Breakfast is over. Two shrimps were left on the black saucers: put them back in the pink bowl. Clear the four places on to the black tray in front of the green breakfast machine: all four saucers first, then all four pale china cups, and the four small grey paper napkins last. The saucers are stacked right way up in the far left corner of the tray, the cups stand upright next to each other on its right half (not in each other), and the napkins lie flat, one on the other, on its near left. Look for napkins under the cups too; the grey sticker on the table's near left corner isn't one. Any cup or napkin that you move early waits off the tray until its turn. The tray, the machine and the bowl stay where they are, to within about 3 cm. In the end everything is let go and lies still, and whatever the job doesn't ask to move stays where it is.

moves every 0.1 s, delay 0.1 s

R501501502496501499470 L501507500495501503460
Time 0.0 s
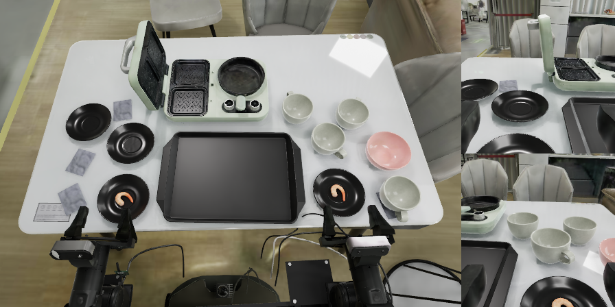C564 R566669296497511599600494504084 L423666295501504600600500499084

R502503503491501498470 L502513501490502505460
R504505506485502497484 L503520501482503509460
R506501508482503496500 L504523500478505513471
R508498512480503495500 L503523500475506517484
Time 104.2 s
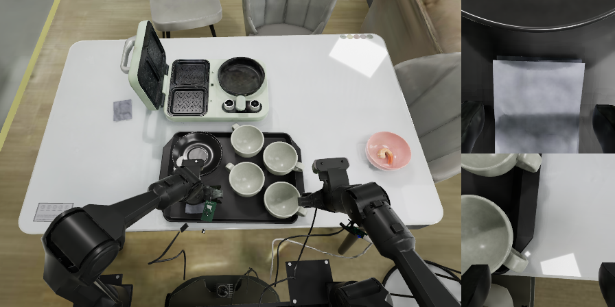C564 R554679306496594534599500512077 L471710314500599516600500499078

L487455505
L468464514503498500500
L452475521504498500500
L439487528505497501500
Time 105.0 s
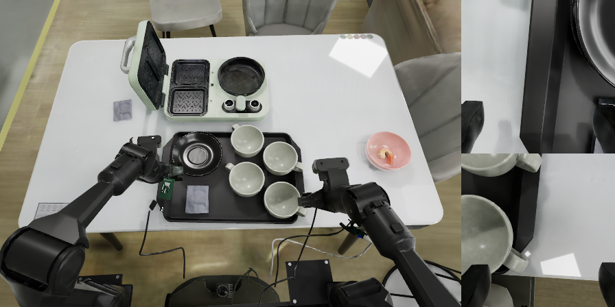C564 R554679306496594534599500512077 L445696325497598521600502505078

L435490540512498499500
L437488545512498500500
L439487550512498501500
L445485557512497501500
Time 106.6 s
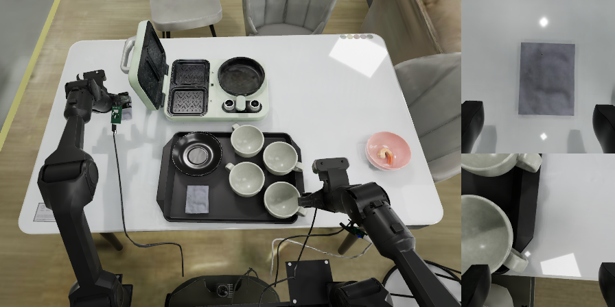C564 R554679306496594534599500512077 L398699389492590543598500518078

L503505521505500500500
L503494513505500500500
L502479511507500501500
L502467512509500501500
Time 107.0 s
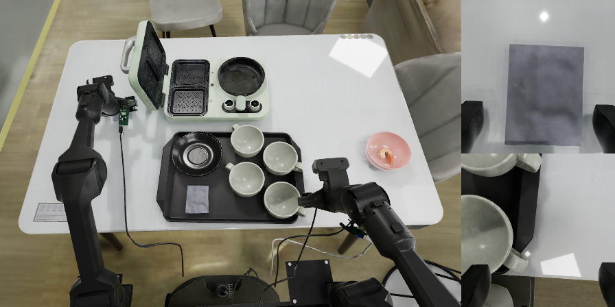C564 R554679306496594534599500512077 L399710392493591540598500519078

L502462512510501501500
L503462512510501501500
L502463512510501501500
L502468511509500501500
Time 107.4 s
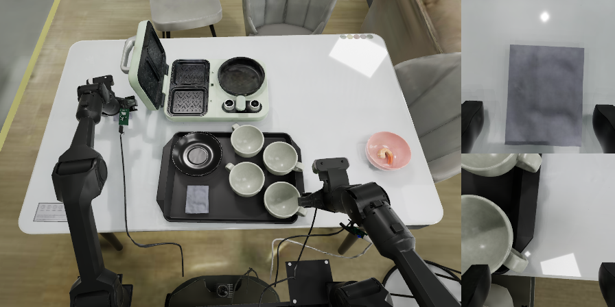C564 R554679306496594534599500512077 L399709393492591541598500519078

L501478508506500500500
L501489505503500500500
L500497502
hold
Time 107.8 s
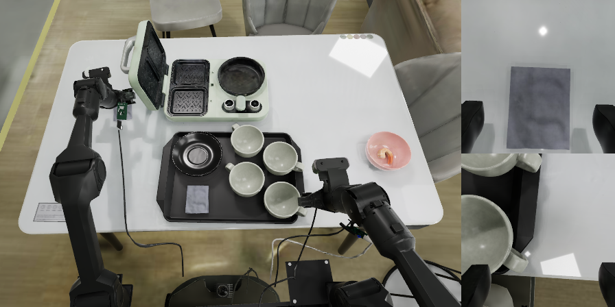C564 R554679306496594534599500512077 L399702395491588547598500519078

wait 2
L500505503501500500500
L499510506503501500500
L500520507
L500531505500500500500
L500534502
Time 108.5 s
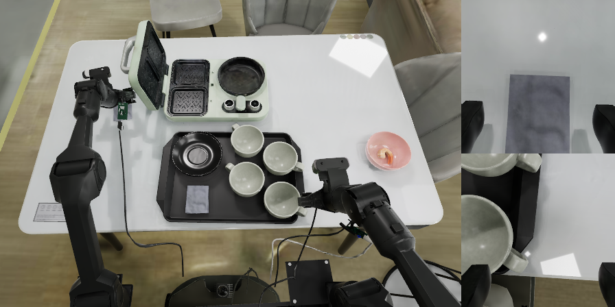C564 R554679306496594534599500512077 L399704397491586550598499519078

L501531499
L501523499
L501517500499500500500
L501512500
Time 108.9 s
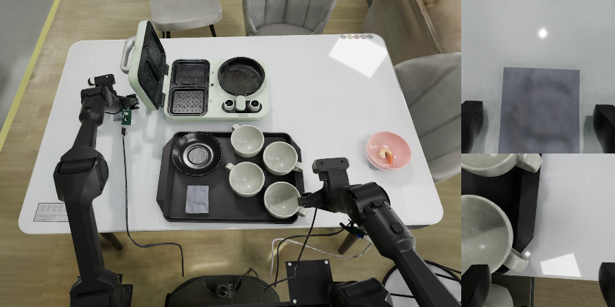C564 R554679306496594534599500512077 L399712397491587548598500519078

L501509499
L500506500
L500505500
L500505499
L500505499
L500505499
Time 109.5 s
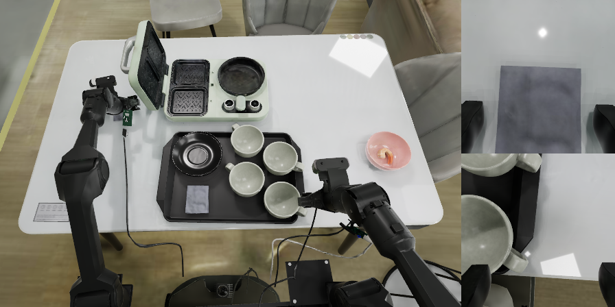C564 R554679306496594534599500512077 L399713397491587548598500519078

L500504499
L500504499
L500504498
L500503499
L500503499
L500503499
L500503499
L500503499
L501503499
L500502499
L500502499
L500502499
L500502499
L500502499
L500502499
L500502499
L500502499
hold
L500502499499500500480
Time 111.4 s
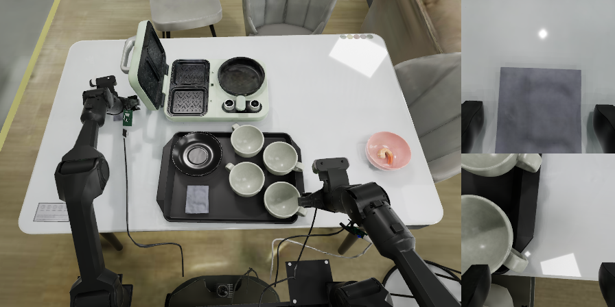C564 R554679306496594534599500512077 L399713397491587549598500519078

L500502499499500501480
L501502499499500501491
L501502498
L501502498
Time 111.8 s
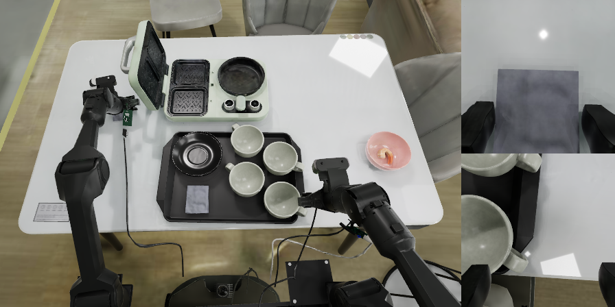C564 R554679306496594534599500512077 L399713398491587549598500519062

L501503498
L499490498
L497476498499500499500
L495468491
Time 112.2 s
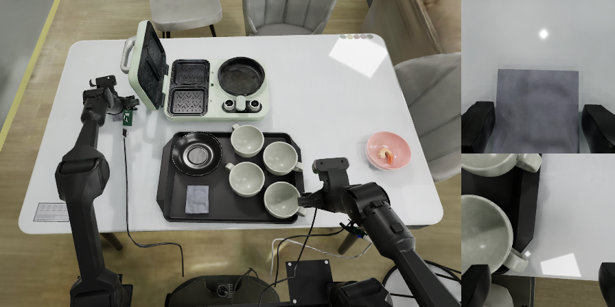C564 R554679306496594534599500512077 L399713397491587548598500519062

L493460486
L492458480504501500500
L491458476506500500500
L493462473507500500500
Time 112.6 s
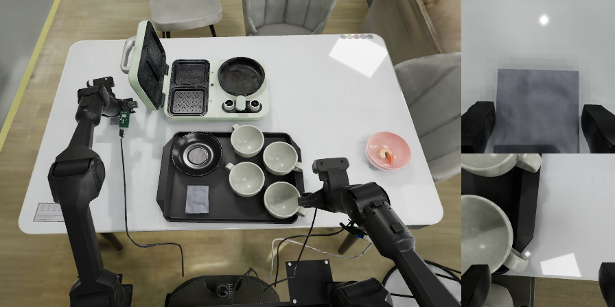C564 R554679306496594534599500512077 L400710391492590542598500518061

L496466472507500501500
L504470469507501501500
L510474467507502501500
L519478464506503500500
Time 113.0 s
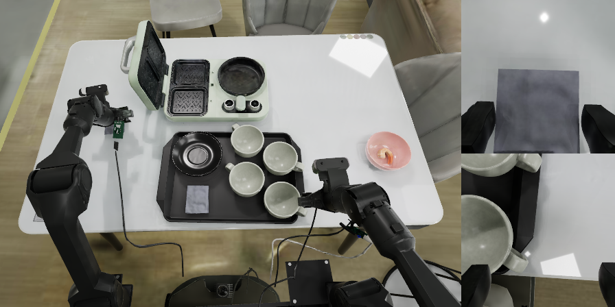C564 R554679306496594534599500512077 L400702376492590542598500517061

L525481462506503500500
L537483459506504500500
L545485456506504500500
L550486455505504500500
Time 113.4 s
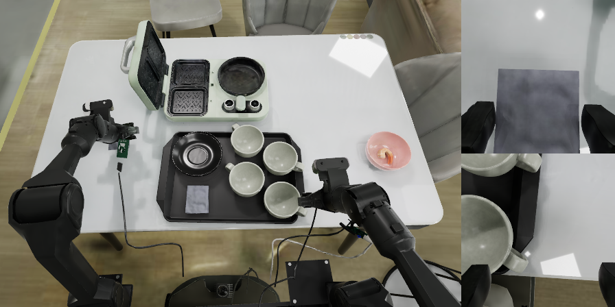C564 R554679306496594534599500512077 L410699360494590544599500513061

L553488456504504500500
L555489457504504500500
L557491458504504500500
L559492460503503499500
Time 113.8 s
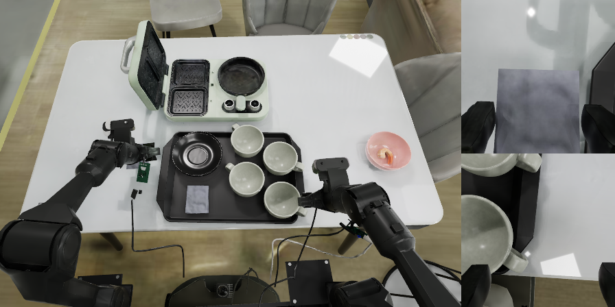C564 R554679306496594534599500512077 L427695344496589545600500509061

L560494461502503499500
L560495460501503500500
L559497458500503501500
L557499460500503501500
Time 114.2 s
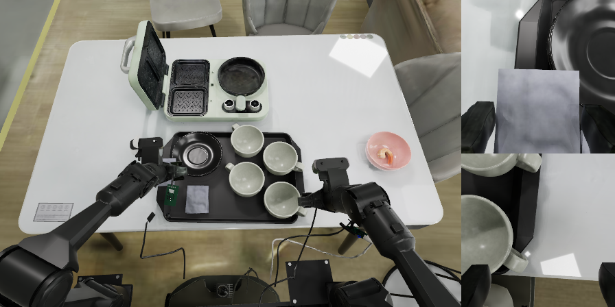C564 R554679306496594534599500512077 L451691328500588548600499503061

L554501462501503501500
L542513472501503501500
L530524482501502501500
L513535492
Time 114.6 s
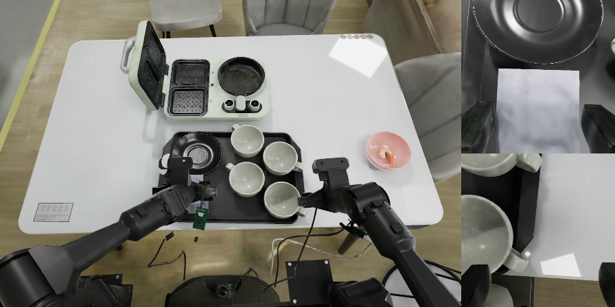C564 R554679306496594534599500512077 L470691316505587550600495499061

L504541498499501504500
L498538501499500505500
L496534502499500506500
L495528501499500506500
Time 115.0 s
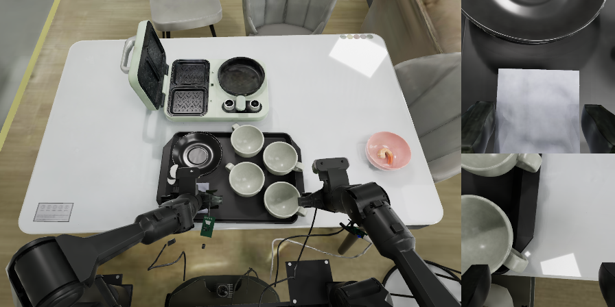C564 R554679306496594534599500512077 L472700314504587550600495499061

L495524501498501505500
L495517501499501505500
L494512501499501505500
L493509502499500505500
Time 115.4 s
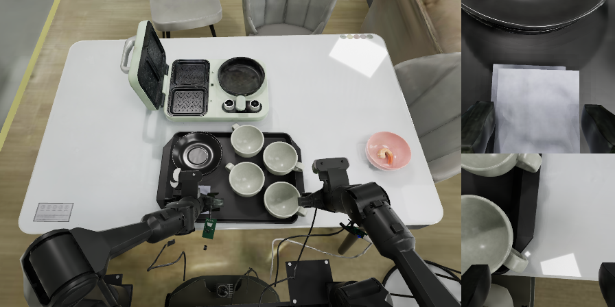C564 R554679306496594534599500512077 L473706314504587549600495499061

L493508502499500505500
L493508502499500505500
L493508502499500505500
L494506502500500505500
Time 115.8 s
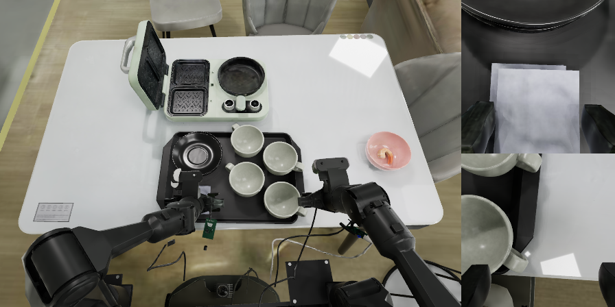C564 R554679306496594534599500512077 L473707314504587549600496499061

L495503502500500504500
L496501502
L497500501
L498500500
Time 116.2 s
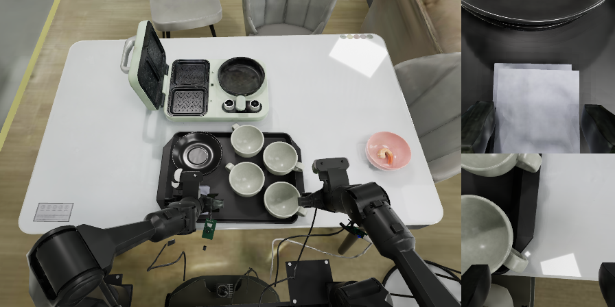C564 R554679306496594534599500512077 L472708314502587548600499498061

hold
hold
hold
hold
L500500500500500499518
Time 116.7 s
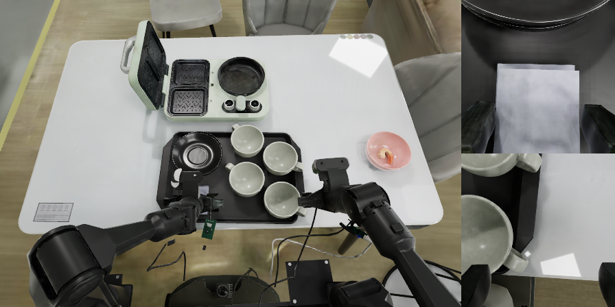C564 R554679306496594534599500512077 L471708314501587548600500498061

L500500500500499499517
L500490500500500499509
L500480500
L496464499
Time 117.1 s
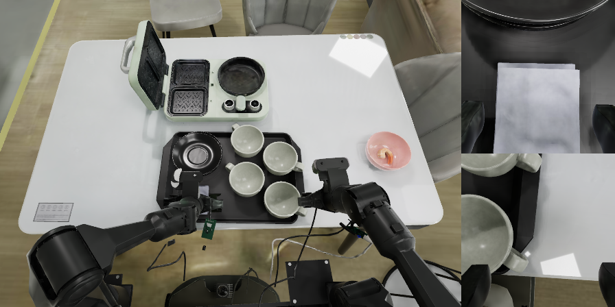C564 R554679306496594534599500512077 L471708314500588548600500498078

L492452498
L476451492500502500500
L462456487500504500500
L450464483500505500500
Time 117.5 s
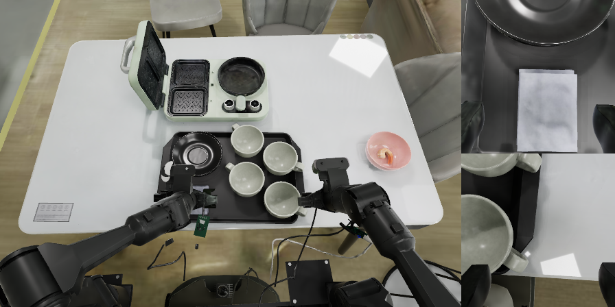C564 R554679306496594534599500512077 L466693313501588548600500498078

L445472480500506500500
L451480482500506500500
L461484485501506500500
L473489490501505500500
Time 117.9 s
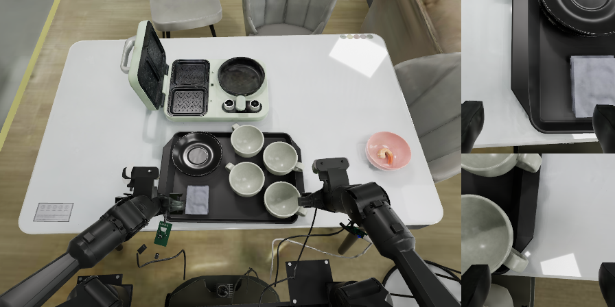C564 R554679306496594534599500512077 L448682306502588547600501494078

L480492494501505499500
L491496499501504499500
L499499502501503499500
L503501504
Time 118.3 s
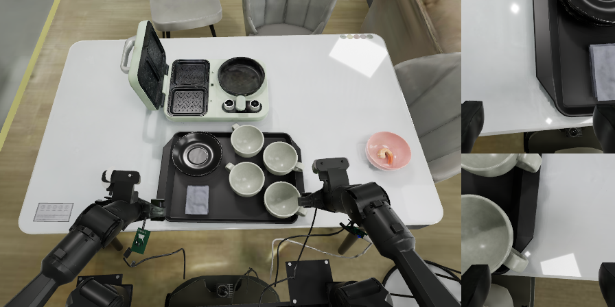C564 R554679306496594534599500512077 L440679302503589546600502490078

L505501506
L505501506502500498500
L505501506502500498500
L505501506502500498500
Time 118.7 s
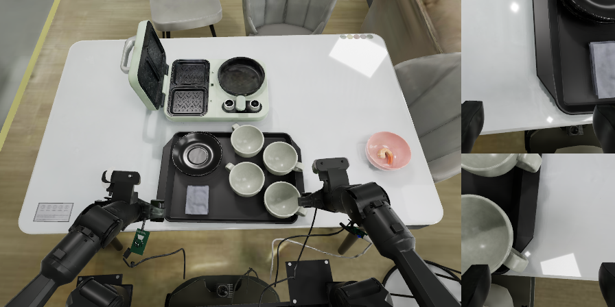C564 R554679306496594534599500512077 L440679302503589546599502490078

L504501505
L503501503
L502501502
hold
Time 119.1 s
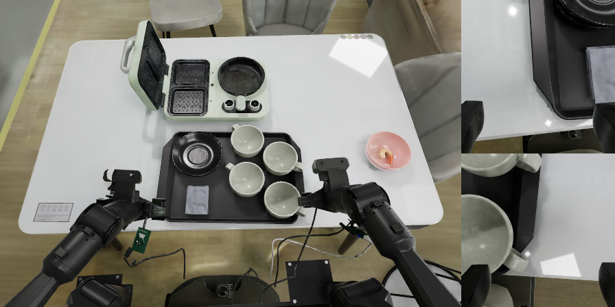C564 R554679306496594534599500512077 L441679303504588548599501489078

hold
hold
hold
hold
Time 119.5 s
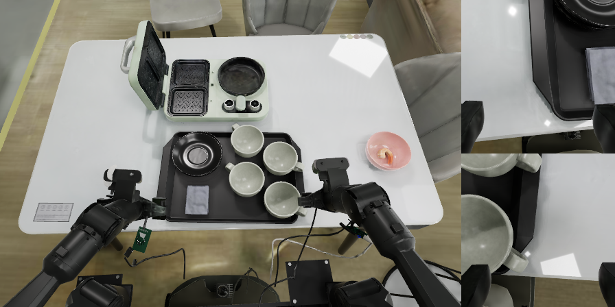C564 R554679306496594534599500512077 L441679303505588548599500490078

hold
hold
hold
hold
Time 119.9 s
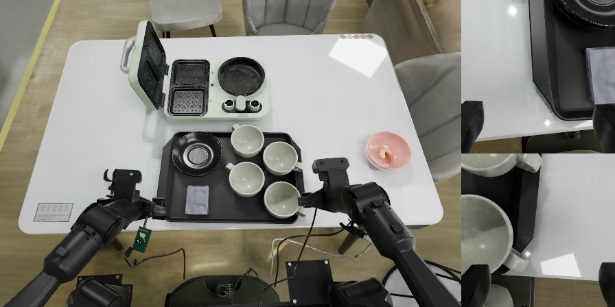C564 R554679306496594534599500512077 L441679303505588548599500490078

hold
hold
hold
hold
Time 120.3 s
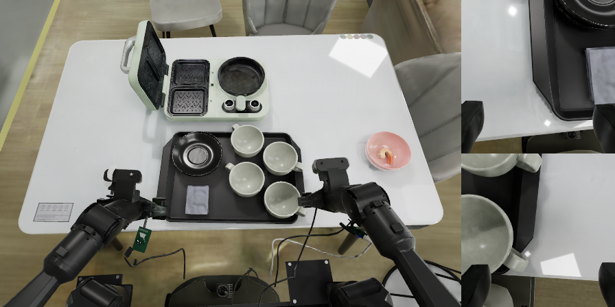C564 R554679306496594534599500512077 L441679303505588548599500490078

hold
hold
hold
hold
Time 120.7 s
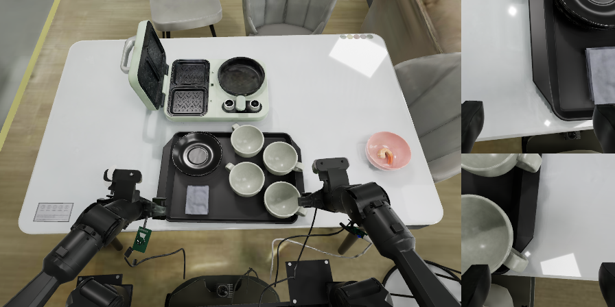C564 R554679306496594534599500512077 L441679303505588548599500490078

done
